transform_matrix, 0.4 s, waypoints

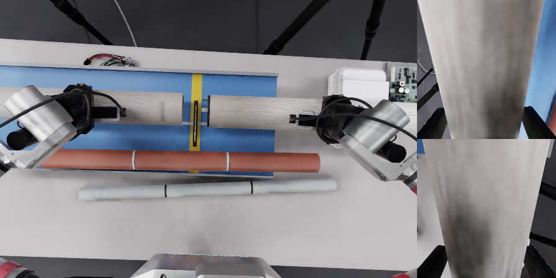R 372 -314 237, 19 0 -98, 98 1 19, 86. L 366 328 241, 18 0 -98, -98 -1 -18, 85. Camera 309 23 1095, -1 -2 -100, 5 -100 2
right matrix: -0.012 0.982 0.190 0.372 1.000 0.012 -0.001 -0.314 -0.004 0.189 -0.982 0.237; gripper: 0.086
left matrix: 0.012 -0.983 0.185 0.366 -1.000 -0.012 0.004 0.328 -0.002 -0.185 -0.983 0.241; gripper: 0.085

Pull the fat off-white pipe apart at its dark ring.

right matrix: -0.010 0.981 0.196 0.397 1.000 0.010 0.001 -0.316 -0.001 0.196 -0.981 0.237; gripper: 0.073
left matrix: 0.011 -0.982 0.190 0.392 -1.000 -0.011 0.000 0.326 0.002 -0.190 -0.982 0.239; gripper: 0.073
